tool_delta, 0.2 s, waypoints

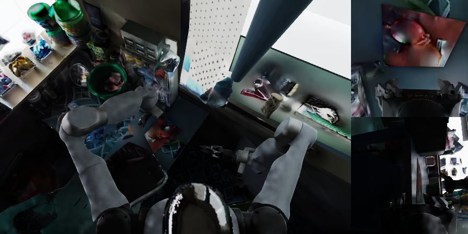R 126 1242 386, -92 24 31, -20 -97 16, 42. L -165 1223 544, -6 100 6, -64 0 -77, 92. Camera 1269, -1 91 42, 100 1 0

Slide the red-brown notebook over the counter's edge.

R492497499499501496499 L501499509500496500499
